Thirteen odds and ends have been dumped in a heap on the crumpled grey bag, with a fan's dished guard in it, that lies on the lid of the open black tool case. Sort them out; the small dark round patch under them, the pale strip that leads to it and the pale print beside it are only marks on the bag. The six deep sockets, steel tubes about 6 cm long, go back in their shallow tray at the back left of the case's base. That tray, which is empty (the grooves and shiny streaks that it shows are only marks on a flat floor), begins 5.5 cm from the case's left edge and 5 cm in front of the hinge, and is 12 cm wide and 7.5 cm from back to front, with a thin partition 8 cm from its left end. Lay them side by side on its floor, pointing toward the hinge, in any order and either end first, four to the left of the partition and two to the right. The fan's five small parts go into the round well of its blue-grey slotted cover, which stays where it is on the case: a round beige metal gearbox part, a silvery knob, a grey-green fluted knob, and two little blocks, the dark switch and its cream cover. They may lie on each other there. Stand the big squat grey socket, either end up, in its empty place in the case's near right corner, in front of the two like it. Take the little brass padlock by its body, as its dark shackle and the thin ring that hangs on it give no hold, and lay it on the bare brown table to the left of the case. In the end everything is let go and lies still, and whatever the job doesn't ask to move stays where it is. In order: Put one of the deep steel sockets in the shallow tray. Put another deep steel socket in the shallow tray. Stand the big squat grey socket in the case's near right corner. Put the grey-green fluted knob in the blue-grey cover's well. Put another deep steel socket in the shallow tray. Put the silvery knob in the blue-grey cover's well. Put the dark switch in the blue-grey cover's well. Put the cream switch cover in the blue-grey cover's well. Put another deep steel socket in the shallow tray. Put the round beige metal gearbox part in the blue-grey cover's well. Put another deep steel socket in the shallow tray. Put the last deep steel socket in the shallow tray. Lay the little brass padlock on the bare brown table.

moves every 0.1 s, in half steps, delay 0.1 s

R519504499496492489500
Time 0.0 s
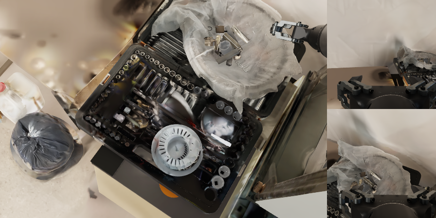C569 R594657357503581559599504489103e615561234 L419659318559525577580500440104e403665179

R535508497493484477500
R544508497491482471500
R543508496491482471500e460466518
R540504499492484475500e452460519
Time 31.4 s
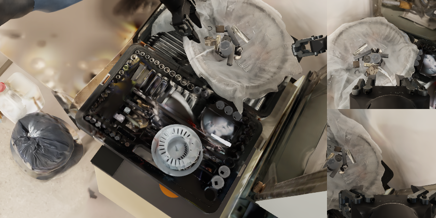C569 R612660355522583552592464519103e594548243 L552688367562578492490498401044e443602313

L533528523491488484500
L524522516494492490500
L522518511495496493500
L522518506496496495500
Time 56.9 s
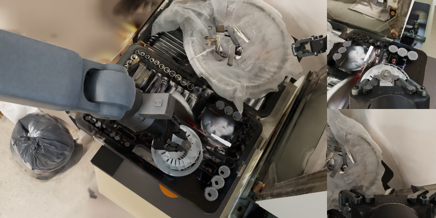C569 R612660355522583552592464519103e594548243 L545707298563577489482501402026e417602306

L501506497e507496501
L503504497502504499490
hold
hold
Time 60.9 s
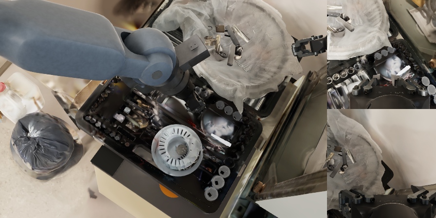C569 R612660355522583552592464519103e594548243 L556698325551586506547478414026e434591310

L525490563491462506500
L528490560493464503500
L529492557493464503500e548490502
L527492558492462501500e548496502
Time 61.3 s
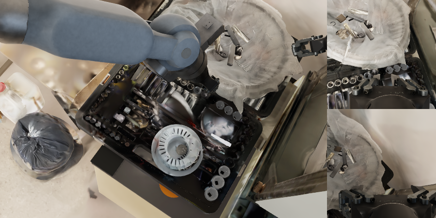C569 R612660355522583552592464519103e594548243 L562696337545588513569474432025e444589311

L526490565494462502500
L529490566494460500500
L533490562494462500500e534548510
L530494559496464500500e528560510
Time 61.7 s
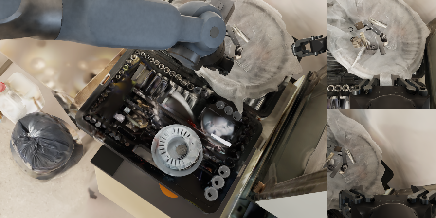C569 R612660355522583552592464519103e594548243 L567694349540589520584473452025e452590311

L529502546494468496500
L520504535495478498500
L514508531497484499500e517548504
L513514523499488498500e509558505
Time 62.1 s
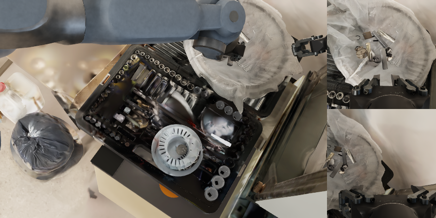C569 R612660355522583552592464519103e594548243 L572694360536590526591472471025e459600313

L513522510497490497500
L508516510497492499500
L508510510498494501500e506542500
L506510509498494501500e504552500
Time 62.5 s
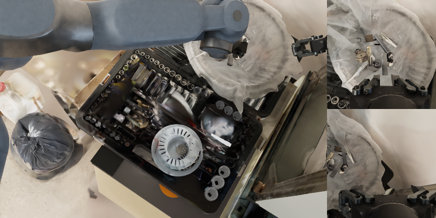C569 R612660355522583552592464519103e594548243 L574697362535590528593471476025e460607313

L507514501497494499500
L506510504
L507508506497496499500e506538498
L504508505e501544497
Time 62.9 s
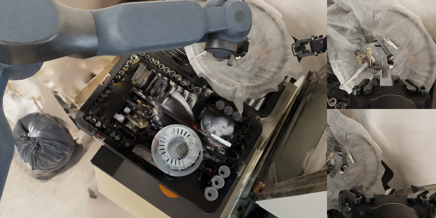C569 R612660355522583552592464519103e594548243 L576698364534590528593471480025e462614313

L501510497
hold
hold
hold
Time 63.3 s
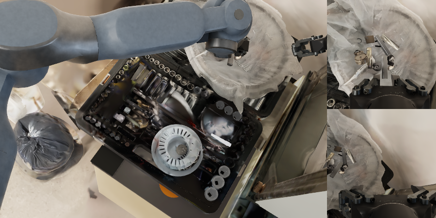C569 R612660355522583552592464519103e594548243 L576699364534590527593470481025e462618312

hold
L507520501
L511534506500498500500
L508532503
L505526507
L507522508e515524494
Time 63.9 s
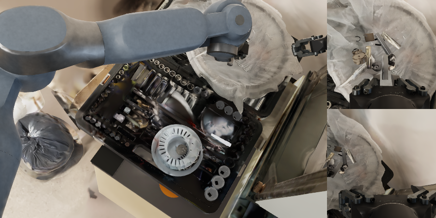C569 R612660355522583552592464519103e594548243 L578704364534590527594470481025e464620312

L507524506e515526494
L506518504
L506512504
L506510504
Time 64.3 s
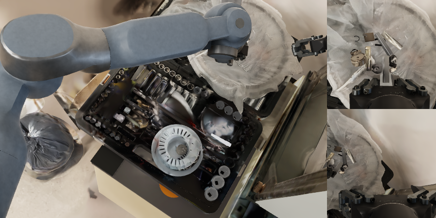C569 R612660355522583552592464519103e594548243 L579708366534590527594470482025e467624311

L505512502
L503512503
L503514503
L503510501501500502481
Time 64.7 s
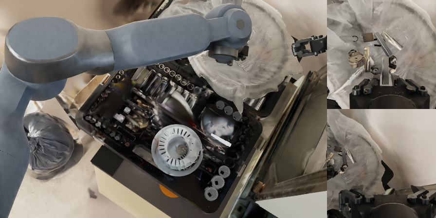C569 R612660355522583552592464519103e594548243 L580710367534590527594470482025e468625310

L500506500501500502481
L500504500500500500489
L498502501500500500490
L498502501500500500490
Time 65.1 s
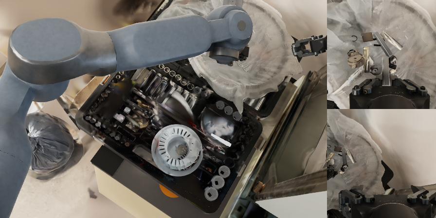C569 R612660355522583552592464519103e594548243 L580710366534590528594470481017e469625310

L498502501500500500490
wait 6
L499494498
L499486498
L502470499
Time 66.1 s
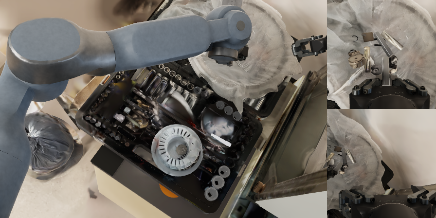C569 R612660355522583552592464519103e594548243 L580710366534590527594470481017e468625310

L505456502
L491422499503504501490
L475400493504506505490
L458394487506510504490
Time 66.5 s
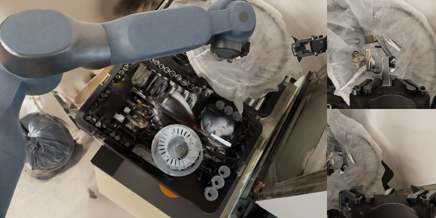C569 R612660355522583552592464519103e594548243 L575698366531591528594474480017e463619312

L447406474505514507490
L438434475506512509490e435482504
L448448473507512506490e442494501
L449464471504512505490
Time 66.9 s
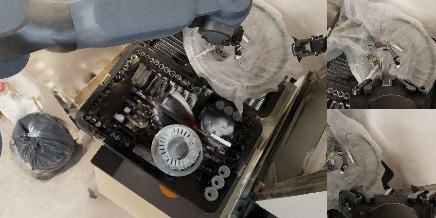C569 R612660355522583552592464519103e594548243 L564686362528591529594479473017e453613313

L471476481501508504490
L468482485503508503490
L449492480505512507490
L434494479506512509490
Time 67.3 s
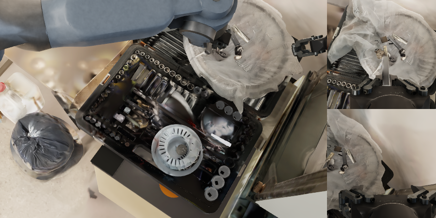C569 R612660355522583552592464519103e594548243 L554683358527592528593483467017e444612313

L443506475506512509490
L444518477506512509490
L443528475504512509490
L467516483501508504490e472482494
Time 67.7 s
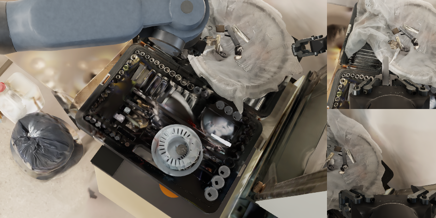C569 R612660355522583552592464519103e594548243 L539687354522593530591492458017e432611311

L474524483501508504490e476482494
L462530487504508505490
L452544483502508506490
L473530485501506504490
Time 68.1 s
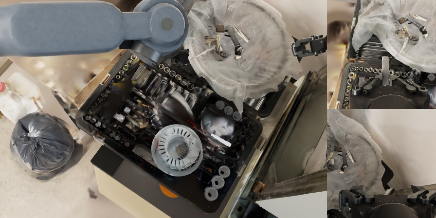C569 R612660355522583552592464519103e594548243 L532693351521593530589495454017e426610310

L477534486501506504490e487490494
L473544487501506504490e485486495
L463550489502506506490
L480530493
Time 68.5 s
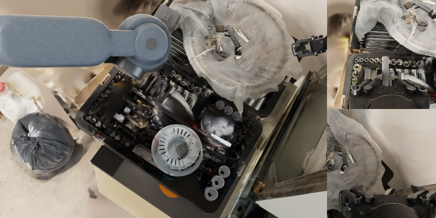C569 R612660355522583552592464519103e594548243 L525702349519593530587499450017e422610308

L489530494
L495530498501502502490e505486502
L492530497e510480504
L497518503
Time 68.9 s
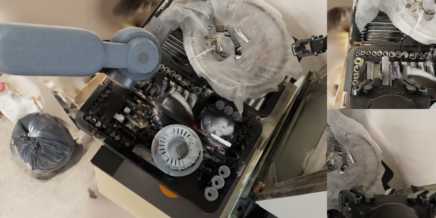C569 R612660355522583552592464519103e594548243 L522710347518594530586500449017e420611308

L498512505502502499490
L498512501
L498510501e508482503
L500510500e512476504
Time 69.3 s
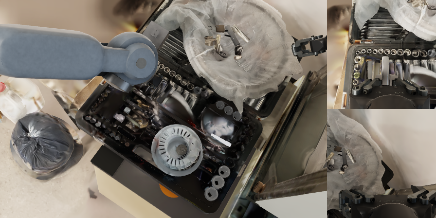C569 R612660355522583552592464519103e594548243 L521715346518594529585500448017e421610308

L500504504503502501490
L500504504
L501504504
L503502503
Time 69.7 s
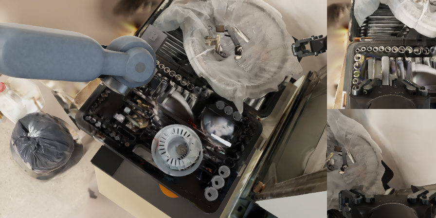C569 R612660355522583552592464519103e594548243 L520716346518594530585501447017e422607308

Le508490503
L503496503e507488501
L504492505
L506492504
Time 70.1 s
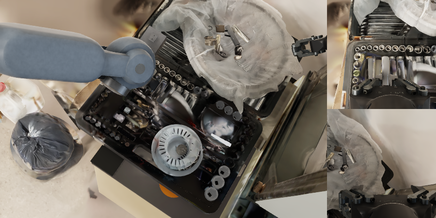C569 R612660355522583552592464519103e594548243 L520717346517594530585501447017e422607309

L505494502
L503494503
L503496503
L503498501
hold
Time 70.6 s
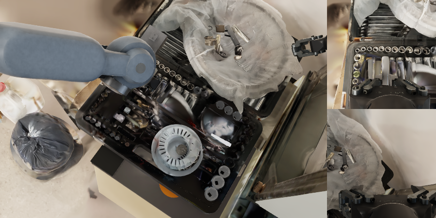C569 R612660355522583552592464519103e594548243 L521716347518594530585501447017e423607309

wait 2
L500512500
L500524500498500501490
L497530499
L496526500
L493520499e514490503
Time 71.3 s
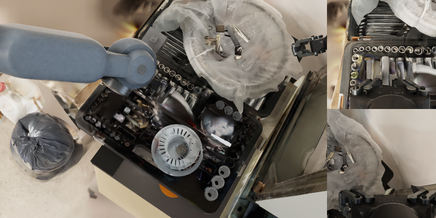C569 R612660355522583552592464519103e594548243 L521720347518594530585501447017e424607309

L495516498e514486503
L493508503
L494506502
L494504500499500503514
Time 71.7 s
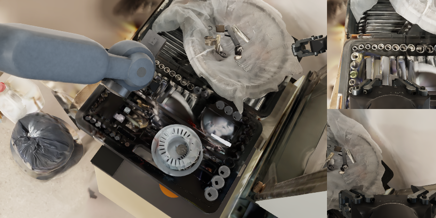C569 R612660355522583552592464519103e594548243 L521722347518594530585501447017e425606310

L496504500
L496502501
L494500500501500502493e507484501
L493494499501500502491e504478500
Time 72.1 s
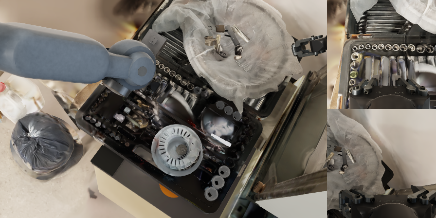C569 R612660355522583552592464519103e594548243 L521722347517594529585501447028e426606310

L497488497500500500494
L497476493
L494464491
L499452492
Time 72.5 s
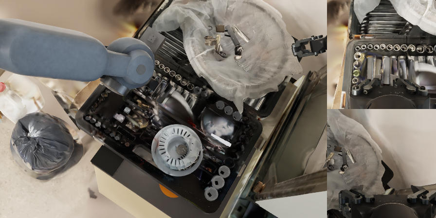C569 R612660355522583552592464519103e594548243 L520718347517594529585501448021e425602309

L501450491502500499500e493462494
L529442501507500497500e514460499
L552436512509498496500
L565446513509498494507
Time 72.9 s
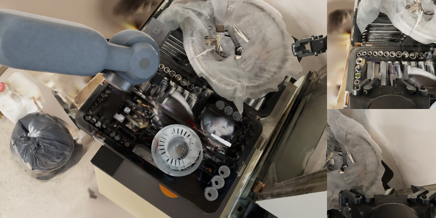C569 R612660355522583552592464519103e594548243 L523707347518593532586501448021e426595308

L562458520509498494507
L554470517507498497505
L558470520509496496506
L562474520510496494505
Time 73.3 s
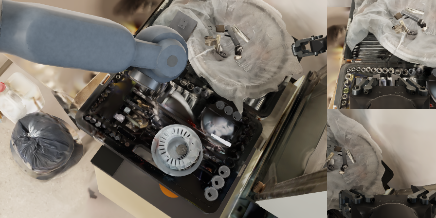C569 R612660355522583552592464519103e594548243 L536698350521590538586501450028e434593310

L561478519510498494500e540516510
L561486519509496494500e542524509
L567492516509496494500
L564494520509496494500
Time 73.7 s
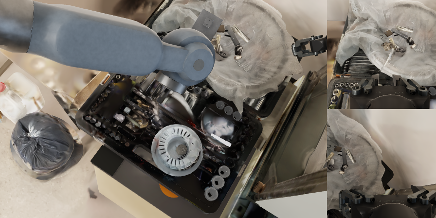C569 R612660355522583552592464519103e594548243 L550693354524586546588501452032e444595312

L562502520509496494500
L565506522509496494500
L563510518509498494500e551538503
L561514523509496494500e550546501
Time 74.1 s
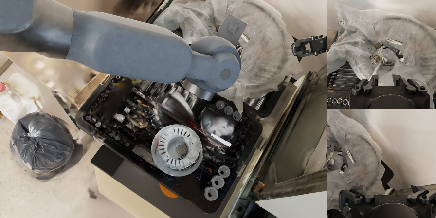C569 R612660355522583552592464519103e594548243 L566692359528580553589500453032e457599313

L556526521507496495500
L552524518507498495500
L529516514
L517520515502498499500
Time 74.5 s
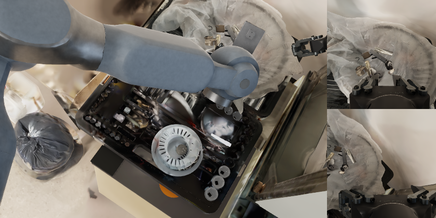C569 R612660355522583552592464519103e594548243 L576695362529577557589499455032e465606312

L517522517e516540498
L516526513502498499500e514544499
L513524510
L510516509
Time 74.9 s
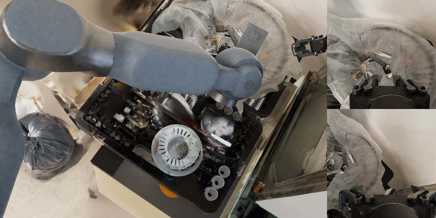C569 R612660355522583552592464519103e594548243 L580699366530575559590499456032e468611312

L507512508
L507512506
L506514504502500499500e506522498
L506514504e504524499
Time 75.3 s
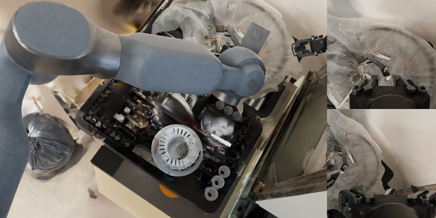C569 R612660355522583552592464519103e594548243 L582700368530574560590499456032e470613311

L503516503
L503508503
L502506499
L501506497
